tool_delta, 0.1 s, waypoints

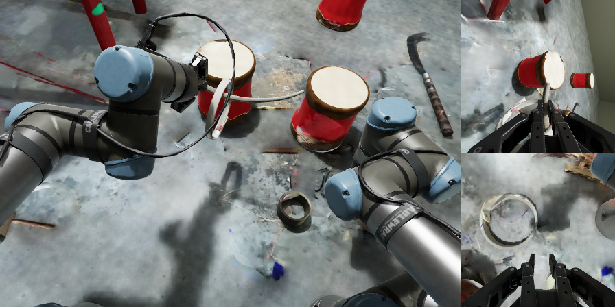R 369 706 303, 19 97 -15, -57 -2 -82, 30. L -44 515 503, 29 70 65, 44 -70 56, 13. Camera 847, 4 85 52, 100 -5 0

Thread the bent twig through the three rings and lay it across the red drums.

R532480537499532509499 L500500500500500500487
